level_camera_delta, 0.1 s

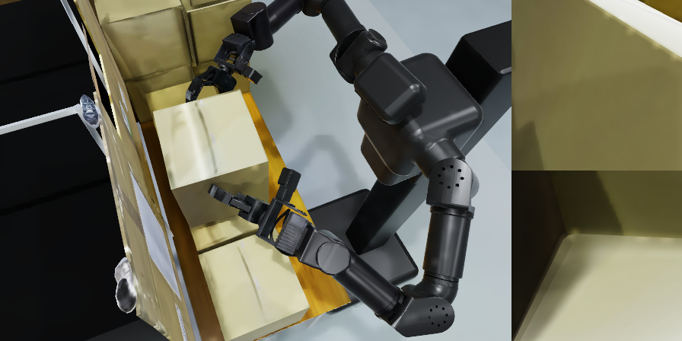R -171 899 686, -50 47 -73, -56 -82 -15, 103. L -96 897 449, -72 36 59, 55 82 17, 103. Camera 1356, 0 87 49, 100 0 0

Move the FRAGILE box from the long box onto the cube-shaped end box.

R528498432496487499500 L526499455498496500500
